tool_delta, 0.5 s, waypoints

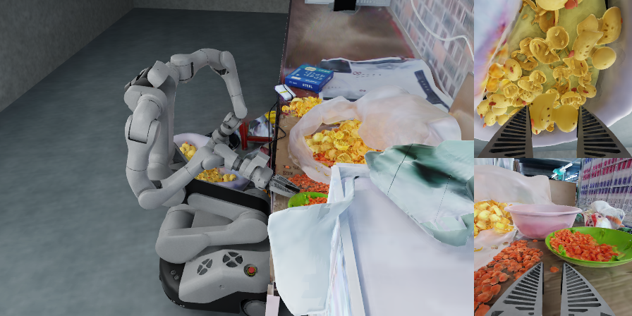R 231 1047 1290, 89 29 -36, -37 -3 -93, 31. L -201 1341 1951, -55 82 18, -31 0 -95, 80. Camera 1102, 0 56 83, 100 0 0

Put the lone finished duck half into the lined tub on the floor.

R494503500499499500502 L502501510500500500523
